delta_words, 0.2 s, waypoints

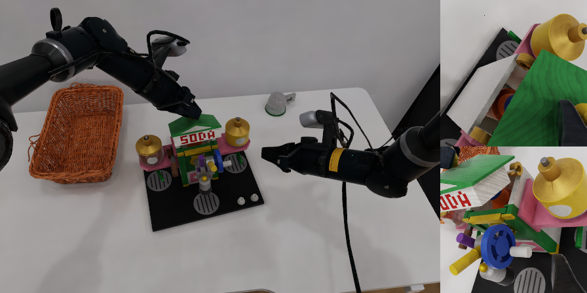R 105 520 378, -73 46 50, 68 54 49, 20. L -58 467 443, 60 79 11, 68 -43 -60, 17. Camera 695, 0 80 60, 100 0 0

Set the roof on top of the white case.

R right 0 tipaway 1 close 1 L left 1 down 2 away 2 tipaway 0 close 17
